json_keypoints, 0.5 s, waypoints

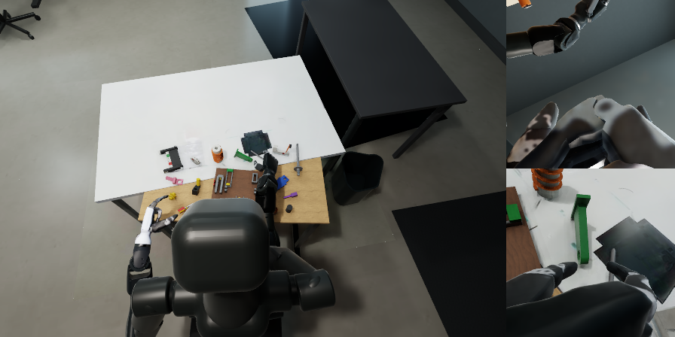R 598 -95 66, 54 62 -57, 83 -51 23, 30, tips -22 104 165, -24 155 181, -27 98 112, -46 102 113, -63 103 107. L 317 258 175, 35 -91 22, 85 41 33, 73, tips 47 93 160, 49 186 161, 42 111 102, 62 113 95, 77 117 89. Camera -27 -37 1125, 47 -3 -88, -4 -100 2
{"right": {"points": [533.4, -169.6, 135.3, 576.8, -82.5, 60.6, 618.6, -108.0, 72.1], "thumb": [-21.9, 103.9, 164.7], "index": [-24.1, 154.7, 181.2], "middle": [-27.0, 97.6, 111.9], "ring": [-46.4, 102.5, 113.4], "little": [-63.5, 102.8, 107.1]}, "left": {"points": [275.2, 366.9, 148.9, 356.8, 276.6, 190.7, 277.5, 238.8, 160.2], "thumb": [47.2, 92.9, 159.7], "index": [48.5, 185.6, 161.0], "middle": [41.9, 110.9, 102.5], "ring": [61.6, 112.9, 95.0], "little": [77.4, 117.1, 89.0]}}

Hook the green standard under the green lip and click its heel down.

{"right": {"points": [565.9, -153.9, 148.0, 591.8, -68.4, 64.7, 632.6, -89.0, 68.8], "thumb": [-21.9, 103.8, 164.8]}}
